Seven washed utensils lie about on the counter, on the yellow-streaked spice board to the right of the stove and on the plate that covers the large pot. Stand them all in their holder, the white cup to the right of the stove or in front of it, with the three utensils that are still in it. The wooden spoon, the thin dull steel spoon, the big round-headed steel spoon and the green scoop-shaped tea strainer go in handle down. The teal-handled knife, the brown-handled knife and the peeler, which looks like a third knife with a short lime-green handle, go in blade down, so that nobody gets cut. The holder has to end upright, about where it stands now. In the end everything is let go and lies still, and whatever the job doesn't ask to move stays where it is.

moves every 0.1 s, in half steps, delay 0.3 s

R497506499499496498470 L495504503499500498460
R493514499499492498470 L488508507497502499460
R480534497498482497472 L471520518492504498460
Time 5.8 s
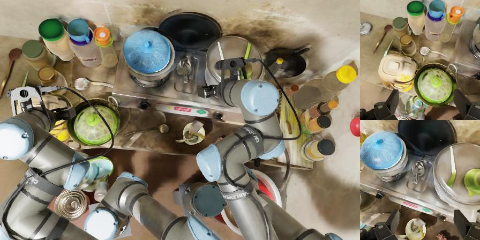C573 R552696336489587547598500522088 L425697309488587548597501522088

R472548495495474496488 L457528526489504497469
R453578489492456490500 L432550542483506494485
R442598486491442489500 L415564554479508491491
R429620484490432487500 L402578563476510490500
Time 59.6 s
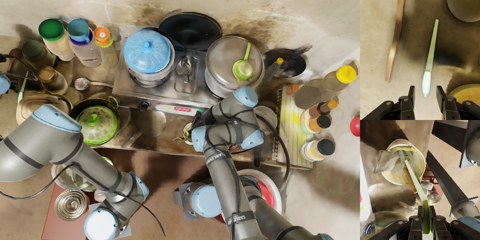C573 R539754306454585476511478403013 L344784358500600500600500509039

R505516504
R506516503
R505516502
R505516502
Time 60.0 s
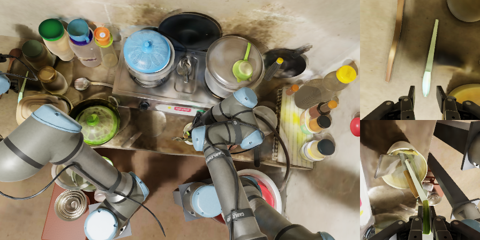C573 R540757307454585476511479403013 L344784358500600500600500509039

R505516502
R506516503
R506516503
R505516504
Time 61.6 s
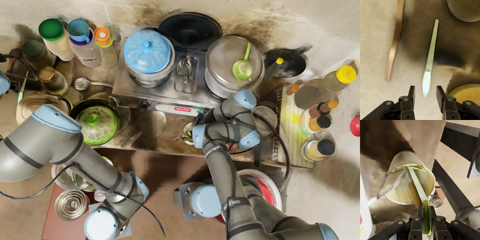C573 R543765308454585476511478403013 L344784358500600500600500509039

R500500500500500500520
R500500500500500500520
R500500500500500500510
R504498503
R506498503
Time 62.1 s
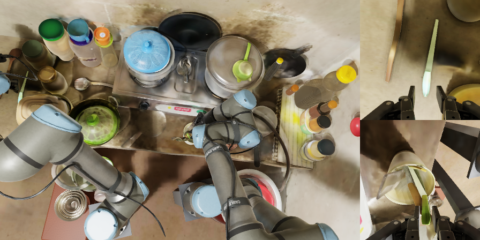C573 R543765308454585476511478403033 L344784358500600500600500509039

R517494509
R523490512
R534480520
R540472523
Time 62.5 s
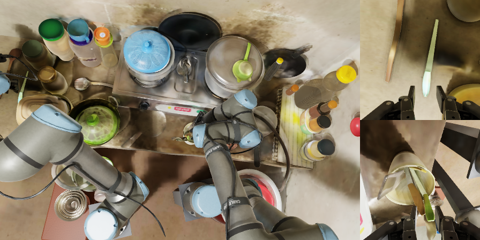C573 R544765309454585476511478403033 L344784358500600500600500509039

R560450531502508499500
R573434533503514501500
R596420533505528502500
R609418531505536502500
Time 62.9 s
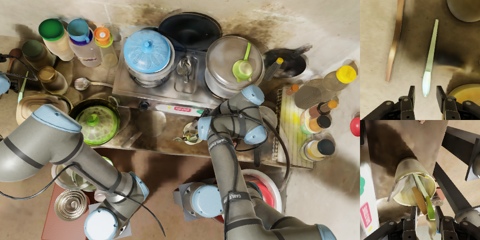C573 R551760313454585476510478403033 L344784358500600500600500509039

R618418535508544502500
R615416539510544501500
R614416544513542502500
R611414548512540500500
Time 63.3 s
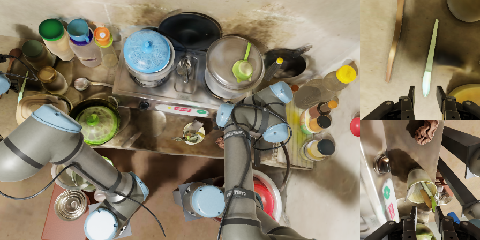C573 R570745318450586489490482402033 L344784358500600500600500509039

R609414552512536500500
R609412552512536500500
R609412552512534500500 L500504500501502502500
R610412551512532500500 L501508497504504500500
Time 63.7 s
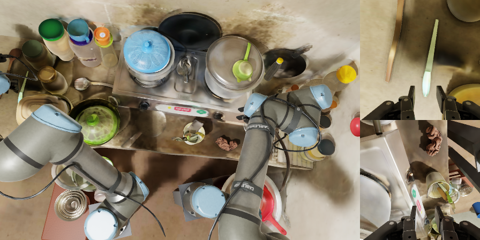C573 R591730327449586509465489407033 L344784358500600500600500509039

R610414549512530500500 L500520496512506500500
R610414546513530502500 L500528496517506502500
R612412545513532502500 L500536496522508502500
R612412545513530502500 L501538497522510502500
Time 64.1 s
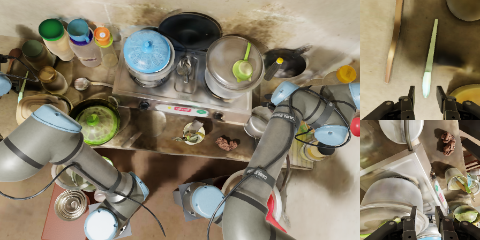C573 R613712337453584528445497416033 L344787357500600505600499507039

R611412544513530502500 L499532498516508500500
R611412544514530504500 L499528498508504502500
R610414542512528505500 L500524500
R608416543513526507500 L500528500
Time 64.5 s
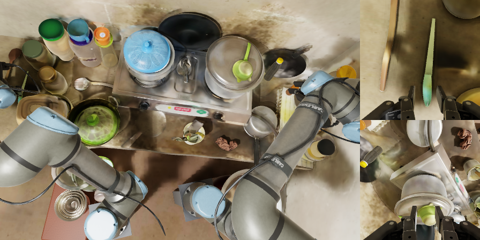C573 R631698344458581541432502427033 L344793357500599516600500502039

R586432535510520506500 L500524500
R565448526509518504500 L501520502
R538468515505510502500 L501514502
R526480511503506501500 L501510502
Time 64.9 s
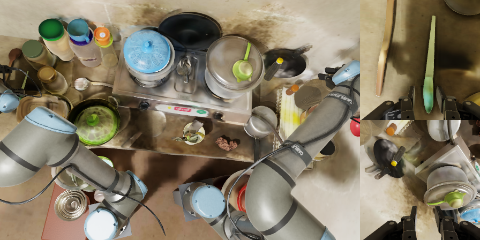C573 R651682352464576554420504440033 L344797357499599517600501502039

R511492508 L500506500
R505498504
hold
hold
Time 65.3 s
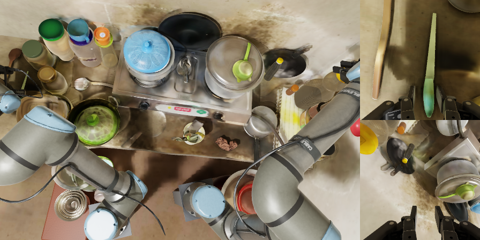C573 R656678353466575557418505443033 L344799357499599517600501502039

hold
hold
hold
L500502500
hold
hold
L500502500
hold
hold
hold
L500502500
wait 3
L500502500
hold
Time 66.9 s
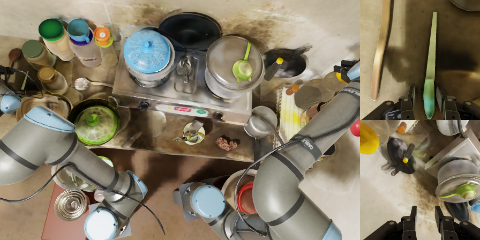C573 R656678353465575557418505443033 L344800357499599517600501502039

hold
L500502500
hold
hold
L500502500
hold
hold
L500502500
hold
hold
L500502500
hold
hold
L500500500
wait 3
L500496500
L500494500
L500494500500500500462
L498492501500500500462
L498494501501500502463
L500496500501500502480
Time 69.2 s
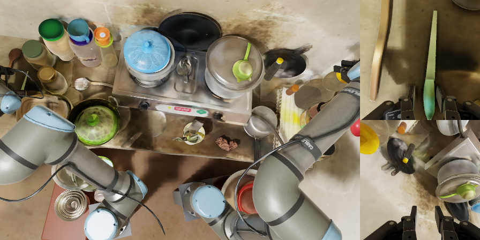C573 R656678353465575557418505443033 L344800357500599516600500502037

L498498501501500502483
L500496500500500500483
L498496501500500500483
hold
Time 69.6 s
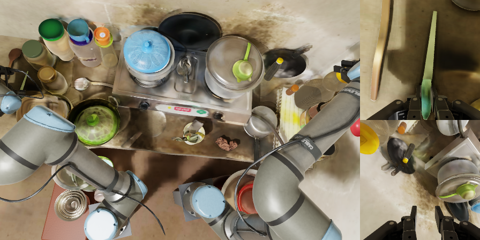C573 R656678353465575557418505443033 L344800357499599517600501502017

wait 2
L500496500
L500492500
L500482500
L500476500
L500462500
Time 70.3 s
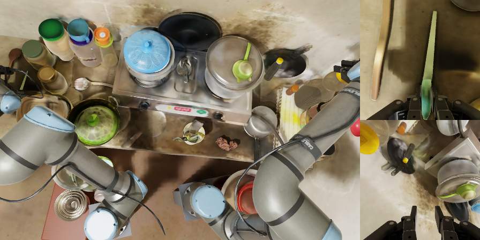C573 R656678353465575557418505443033 L344799357499599517600501502017

L502454499
L512430493494498506490
L519414489491496509490
L541390484484494516490
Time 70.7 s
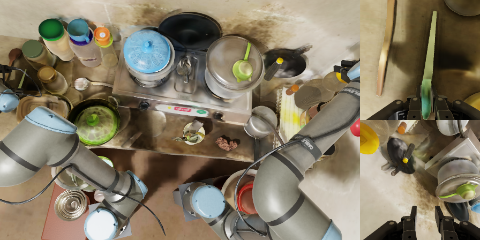C573 R656678353465575557418505443033 L344792357499599516600501502017

L555382479481492520490
L576380476479494523490
L581384473479494523490
L593392474479498523490
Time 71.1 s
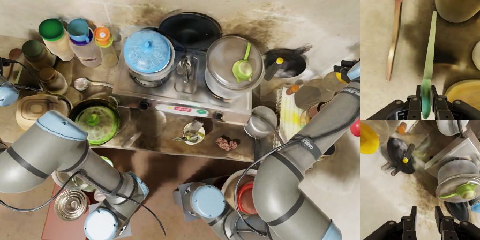C573 R656678353465575557418505443033 L350775355490599508599510504017

L597396473480500522490
L609408474481506520490
L614414475482510517490
L624428477482514512490
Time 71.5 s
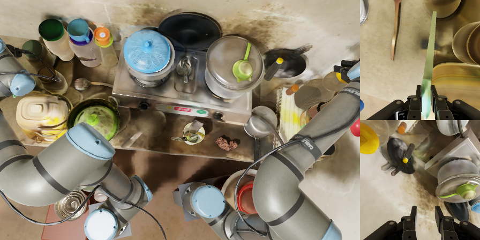C573 R656678353465575557418505443033 L366754350475597495597525504017

L628436479483518510490
L635450480481520506490
L638458481481524506490
L641470479480526504490
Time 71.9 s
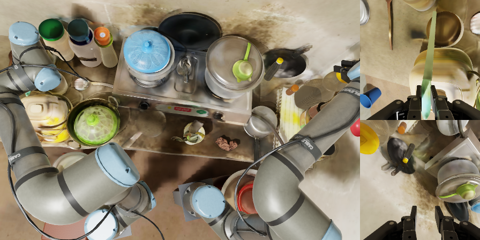C573 R656678353465575557418505443033 L388740346466593487594534493017

L641476479480528502490
L643486478479530500490
L645492477479532500490
L643500473478532501490
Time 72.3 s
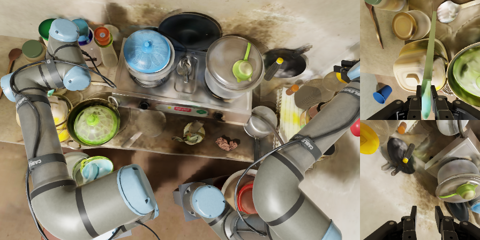C573 R656678353465575557418505443033 L417733342460590481590534471017

L644504471478532501490
L642508467478534501490
L641508465479534500490
L639512462479534503490
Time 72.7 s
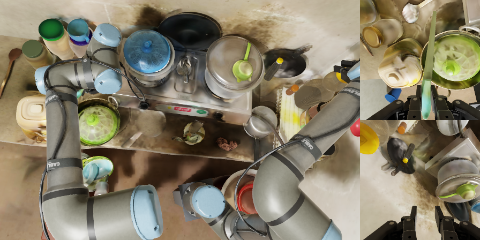C573 R656678353465575557418505443033 L439732338456587478583529452017

L641512461479534503490
L641512461481536503490
L641512461484536504490
L640514459485536506490
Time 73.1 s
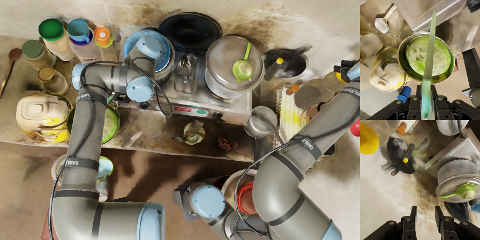C573 R656678353465575557418505443033 L465734331450583477570523432017

L638514460485536506490
L638512460490534506490
L638512460491534505490
L640514459494532506490
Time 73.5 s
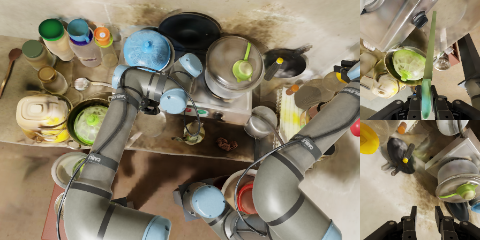C573 R656678353465575557418505443033 L491736323443580481551517416017

L640514459496532505490
L629514460497528504490
L616512466499524503490
L586512473500518500490
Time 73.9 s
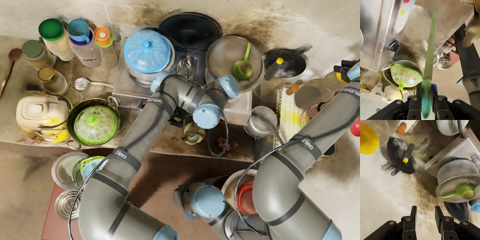C573 R656678353465575557418505443033 L516738316437577491532515406017

L565510480500512500490
L537508489500508500490
L526504493
L511504496
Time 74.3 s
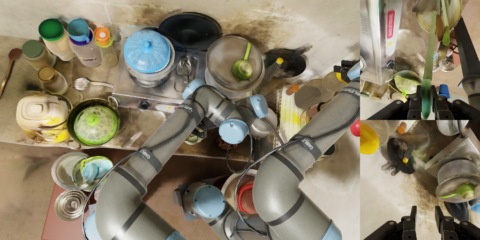C573 R656678353465575557418505443033 L533739311436577499520515403017

L504502500
hold
hold
hold
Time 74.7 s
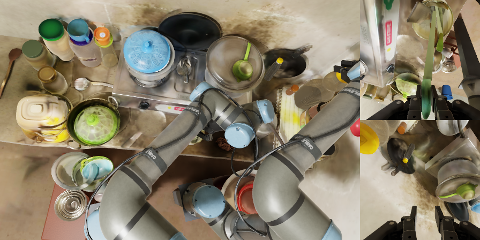C573 R656678353465575557418505443033 L536739310436577500518515403017

L501504497501500506490
L500504496502500512490
L495498491505500529490
L487492489504498541490
L472492483501500547490
L460496481496500546490
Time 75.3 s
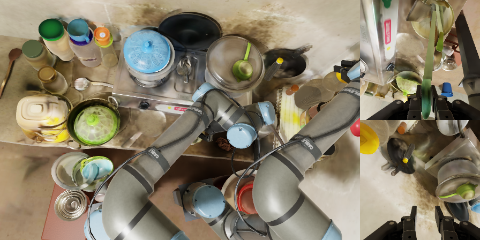C573 R656678353465575557418505443033 L536740309430572501517518403017

L478520489495500528490
L504544500497500511490
L520552507
L516546505
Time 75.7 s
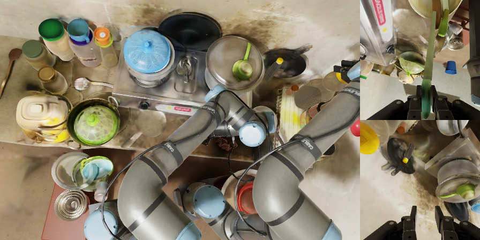C573 R656678353465575557418505443033 L531740307413550500512521403017

L511534503
L510528501
L504518500
L504514500
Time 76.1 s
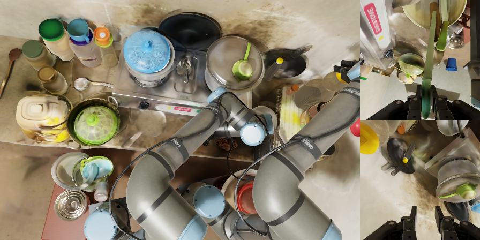C573 R656678353465575557418505443033 L534747308414550500512521403017

L502506499
L502504499
hold
hold
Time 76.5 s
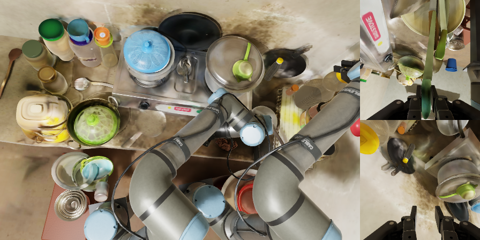C573 R656678353465575557418505443033 L534750308414550500512520403017

L503506501
L504512503
L505516502
L505516502
L505516502
L505516502
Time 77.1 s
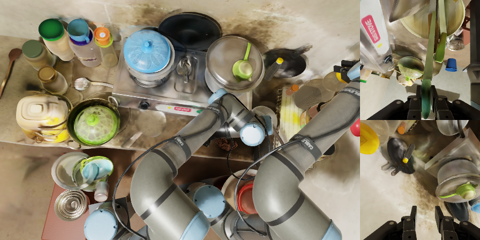C573 R656678353465575557418505443033 L535752308414550500512521403017

L505516502
L505516502
L505516502
L505516502
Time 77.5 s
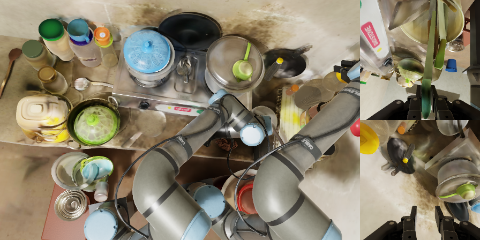C573 R656678353465575557418505443033 L536754308414550500512520403017

L505516502
L505518502
L505516502
L505516502
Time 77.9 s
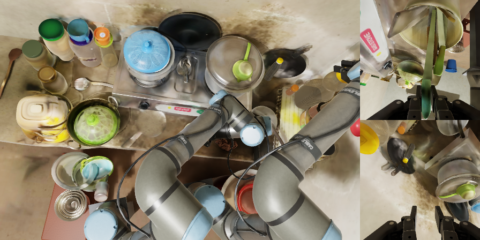C573 R656678353465575557418505443033 L537757309414550500512520403017

L505516502
L506516503
L506516503
L505516502
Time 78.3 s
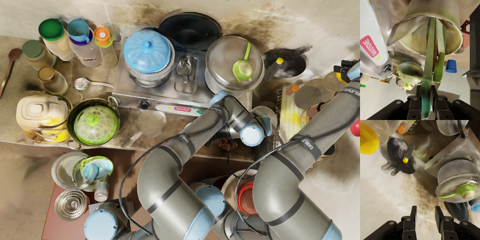C573 R656678353465575557418505443033 L538760309414550500512520403017

L505516502
L505516502
L505516502
L507516501
